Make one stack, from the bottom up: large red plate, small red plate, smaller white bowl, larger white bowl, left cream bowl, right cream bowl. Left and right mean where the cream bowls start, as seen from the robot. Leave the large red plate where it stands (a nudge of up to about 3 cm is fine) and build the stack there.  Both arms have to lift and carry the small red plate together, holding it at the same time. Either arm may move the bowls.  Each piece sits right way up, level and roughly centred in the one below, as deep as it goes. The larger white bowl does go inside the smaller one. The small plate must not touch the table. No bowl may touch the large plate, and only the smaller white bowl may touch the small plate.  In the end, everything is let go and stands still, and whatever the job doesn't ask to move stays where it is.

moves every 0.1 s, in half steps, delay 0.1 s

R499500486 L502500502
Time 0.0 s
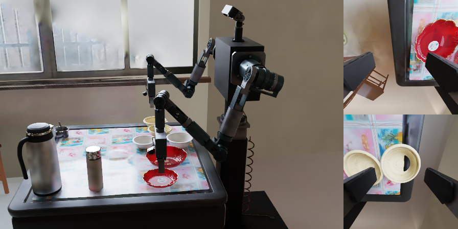C521 R466687795501600500488501599080e526671811 L487688588501600500492500600080e549672588

R503504472498498500500 L500496504
R502504440496494504500 L501498506502498500500
R503506416495492506500 L503498510504496500500
R504508388493488507487 L505500513506494501500
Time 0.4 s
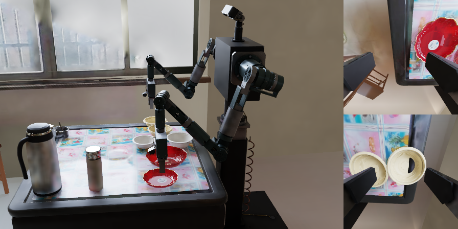C521 R465687787498600498485502599080e526672807 L488688588502600501491499600080e549672589

R503508372491486509487 L506502515506492501500
R502508363489484511484e513506449 L508506515506492499488e502506534
R502510365487482513487e517506457 L510508517508490497488e502506536
R504512370486480515483 L510510519510486497482
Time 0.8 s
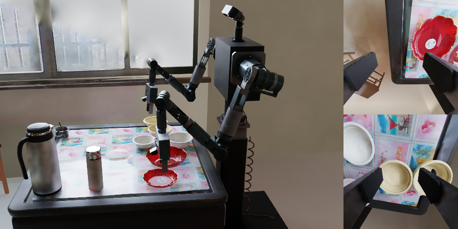C521 R464688761489599490474507596057e529673796 L490689591504600505485495599070e550673594

R504512370486480515487 L512512517512486497486
R505514372485480512487 L512516517514484497481
R505514372483480512490 L512518517515482495485
R503516372483480510492 L512518517517482496485
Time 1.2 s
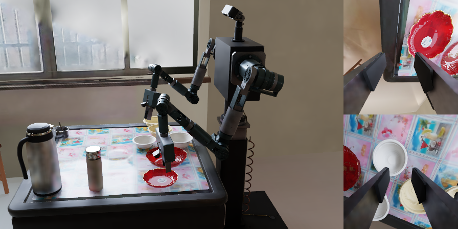C521 R462689733478595476458513590034e533674787 L494693594507599515473488596041e552675599

R505516374483480510495 L510518517516482498490
R505516374481480510500e512500479 L510518515516480498500
R505518374481480510500e506498485 L510520515516480498500
R503520376481482508500 L510520515516482500500
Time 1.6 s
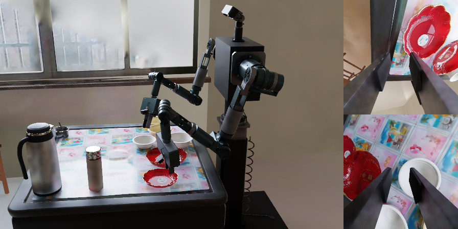C521 R462692707474588459444521580028e536674781 L497697598507596527460478589029e555676605

R505520374481482506500 L508520515514484501500e528510505
R505520374481484506500 L506520515512486501500e528510499
R505520372481484506500e487484472 L507520511510488499500
R507522372481484504500e477480473 L505518511510490501500
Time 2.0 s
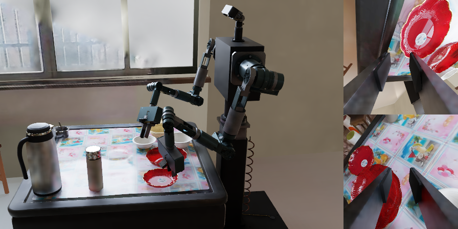C521 R461695680474578443433527569028e537672774 L499702601505593537450470581029e560678607

R505524374483486504500 L501518510508490503500
R508528370486488503500 L501516508506492503500e523508492
R510530368486488501500e469458447 L499514508506496501500e522508484
R512532387490490499500e464456458 L498514504
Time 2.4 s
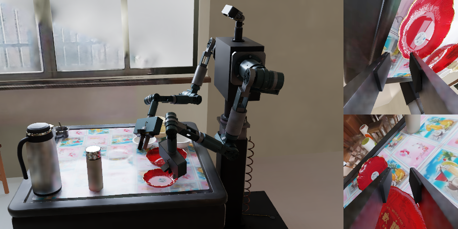C521 R461699653477569431425533558028e534667765 L500706603502590543445465576029e564680608

R511536411494492499500 L495512506
R514532441 L496508504
R516528465 L496504502
R512516485e484490502 L496500500e510504485
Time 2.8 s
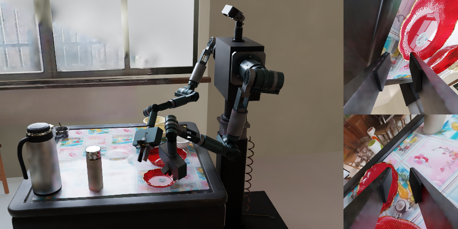C521 R462705636480565427423535552028e529660758 L500709604502590544445465575029e566680607

R511508495e483494510 L496496500e508502485
R504508500 L496496498
R506506499 L496496500
R506504499 L496498502
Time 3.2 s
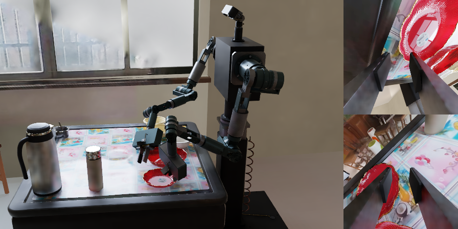C521 R462706635480565427423536553028e527659758 L500709604503590544445465576029e567681605

R506506499 L496498502
R508506499 L496496500
R508506499 L496496500
R506506499 L496496500
R506506499 L494496501
R508504499 L494496501
R508504499
R506506499
R506506499
R508506499
R511514495 L498506502
R515522494 L496514504
R523538490 L493530507498498502500
R530552485e494494497 L491542511
R532556485502498496500e490490497 L492544515e524506486
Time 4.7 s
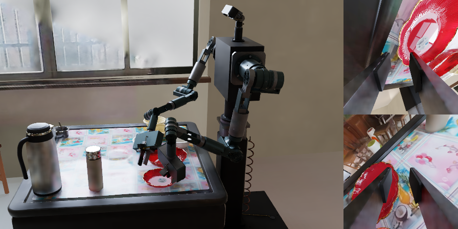C521 R462709634479565427423535553028e528659757 L498712604500590543444465575029e568681606

R523554490 L493540513e522506480
R519540492 L497530506
R517528494 L497520506
R513516495500498498473 L498510504500500502472
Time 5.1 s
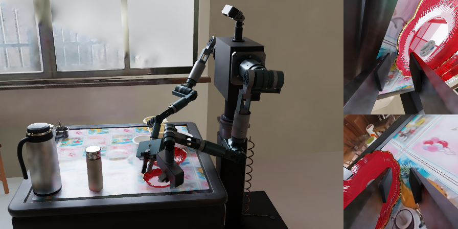C521 R467719632481566427422535552028e527658756 L496720608500590543444465575029e572682604

R510510497500498498473 L500504502500500502472
R508506499502500498493e489494505 L500502500500500500492e506502485
R516516502 L500502500500498498495e504500484
R508510503 L504502496500498498495
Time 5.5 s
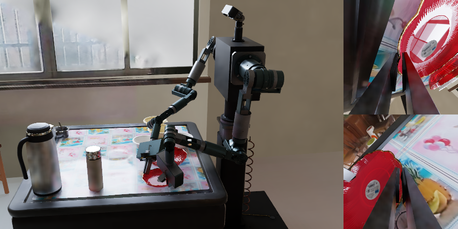C521 R467720631481565427424537553003e526657757 L496721608500590543446464576006e573682603

R506506501 L502500498500498500495
R508504499
R508506499
R508506501
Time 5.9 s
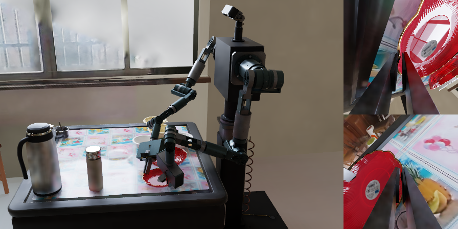C521 R467719632481565427424537553003e526657757 L496721608499590543446463576006e573682602

R508506501
R508506499
R506506499
R506506499
R508506499
R508506501
R508498499 L498492498
R508490497 L498484498
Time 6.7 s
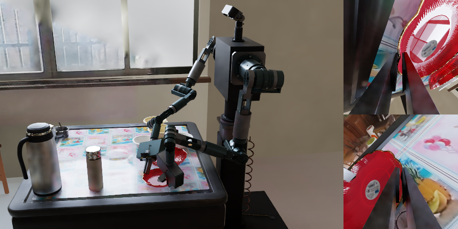C521 R467719632481566427424537553003e526657757 L497721608500590543446463575006e573682602

R506470497502500500498 L498464496500504500496
R508454497502502502498 L495448491
R511440513500508502498 L492434503500510502496
R513436530500512502498e487520551 L492428515500514500496
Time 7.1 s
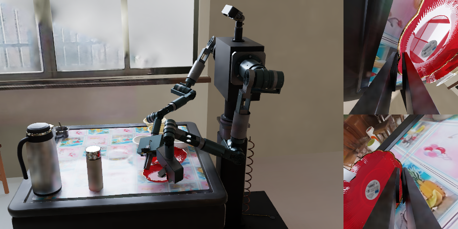C521 R468711632480566428425538555003e525658760 L496712608501590543448464577006e569681601

R518452562502516502498e492532574 L493444544500518500496
R521468589504518502498 L493460570500522502496e473492509
R527488603502520500498 L497478582500524500496e481496510
R527500605502522502498 L499492584500524500496
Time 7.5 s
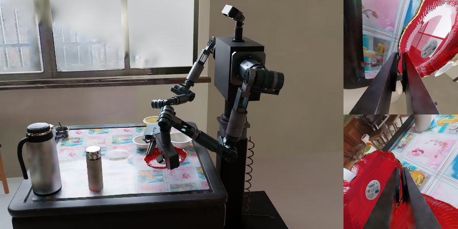C521 R471700646469566431434538565003e526666775 L495702618507590543459463584006e562679603

R529510606502522502498 L499502588500524500496
R529514606502520500498 L499504588500522500496
R527516603502518500498 L501508589500520500496e485496506
R524518601502516500498 L501510589500520500496e486496499
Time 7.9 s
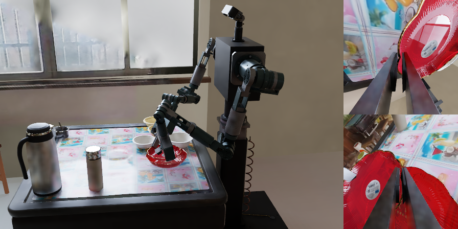C521 R476700668458565437446538575003e535675792 L495702637514590541474463589006e559678607

R521520583502512500498 L503512569498514500496
R517520566504508500498 L502512559500510500496
R512520539 L504514539
R506522521 L502512520e499500474
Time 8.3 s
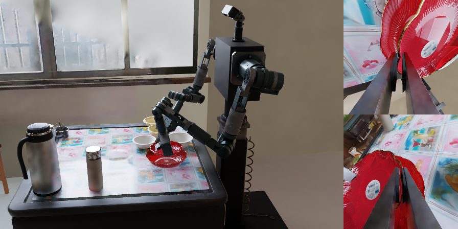C521 R479703684453565441453538580003e543678804 L495705651518590539482464591006e557678608

R505514509 L501508506e497500470
R504508504 L502504498
R502506500
R502506500
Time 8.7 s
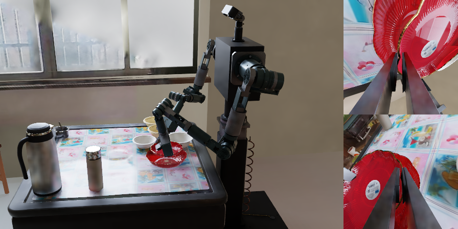C521 R479704686453565441453538580003e544678806 L496706652518590539482464591006e557678606

R504506500
R504506500
R502506500
R502506500
R504506500
R504506500
R502506500
R502506500
R502506500
R502514500 L498508498
R502522498 L498516498
R502534500 L500530498
R502544500 L500540500e509504471
R504538500 L502534498e505502468
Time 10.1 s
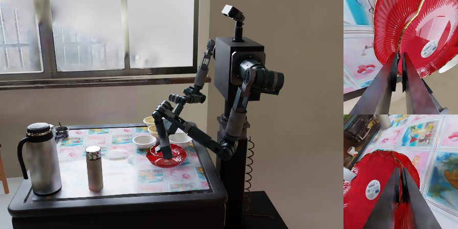C521 R479708686452565441453538580003e545679807 L495710652518590539483463591006e558678605

R504528500 L502524496
R504516500502498500514 L500512498500498500514
R502508500502498500508 L500506500500498500506
R502506500
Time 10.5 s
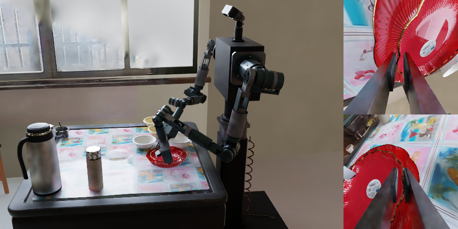C521 R479713686452565441451536579010e546679807 L495715652518590539481464591012e559679601

R502504498 Le495498487
R502504500 Le495498487
R502502500
R502502498
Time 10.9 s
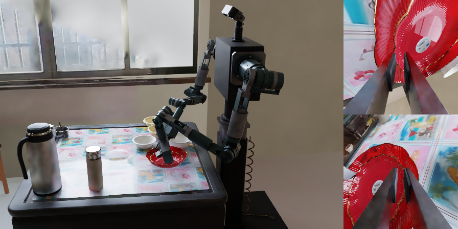C521 R479713686453566441451536580010e546679807 L496715652518590539481464591011e559679599

R502504498
R504504500
R502504500
hold
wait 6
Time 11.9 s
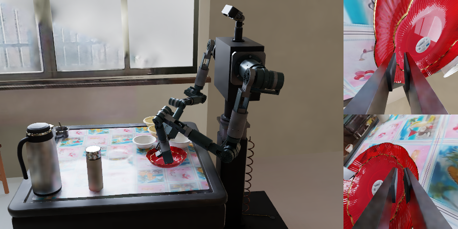C521 R479714686453566441451536580010e546679807 L496715652518590539481464591011e559678599

R498486504 L501488494
R495472510 L501476490
R488454521 L502454478
R481442530500500496500 L501438468498500502500
R468452559506500483511 L492436439489500505509
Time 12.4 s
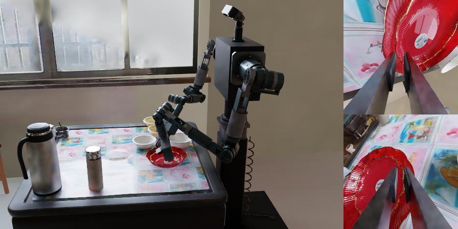C521 R479708689454567442452537580010e543677810 L497708648518590539482464592011e557678598

R455466584509498475511 L487440414483500506509
R443476601509498469517 L483444396479500510517
R443486605510498461513 L480448387477502512514
R441490604510498459506 L478452383474502513506
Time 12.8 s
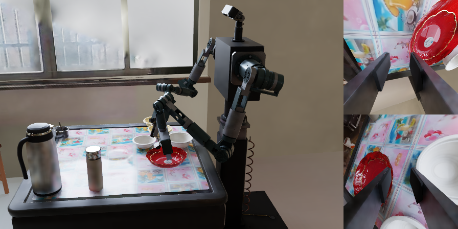C521 R471701706473579445459542581032e530671818 L494696630514595527484476596032e552674590

R443492603508496459500 L478454381472502513500
R443496605506496460500 L480458379474502513500
R443498607506496462500 L479462379476502514500e494474441
R448506591503496470500e464472498 L481478391481502508500e503480450
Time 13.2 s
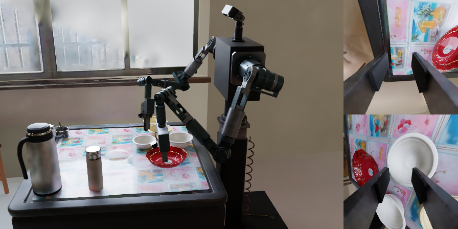C521 R461701728501586449470549582036e518662823 L490687604505600508488493599035e548668577

R454514578502498478500e475480493 L486490408487502507500
R476522542501498488500 L492506441494502503500
R489526513 L497520472
R498516502 L499516490
